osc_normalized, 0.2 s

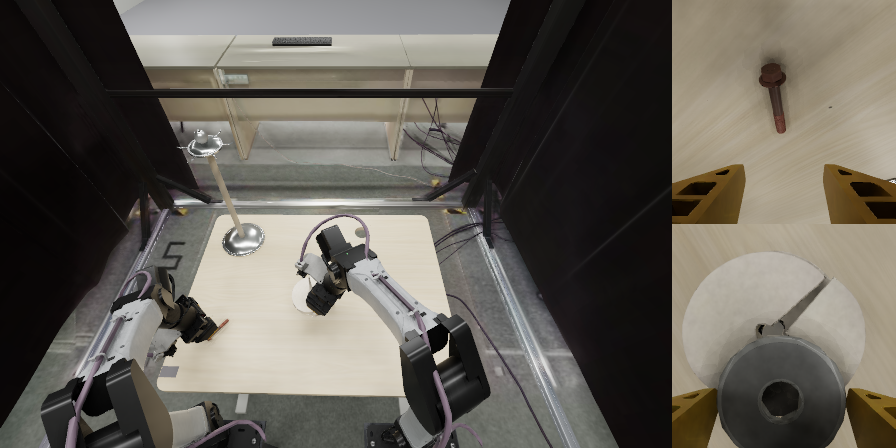R 311 -14 130, 18 33 -92, 86 -51 -1, 70. L 246 298 82, 27 -14 -95, 64 76 7, 42. Camera -43 -57 830, 64 2 -76, 2 -100 -1

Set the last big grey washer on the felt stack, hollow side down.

[0.004, 0.015, -0.013, -0.003, 0.003, 0.007, 0.40, -0.008, 0.016, -0.038, -0.021, -0.003, 0.031, 0.10]
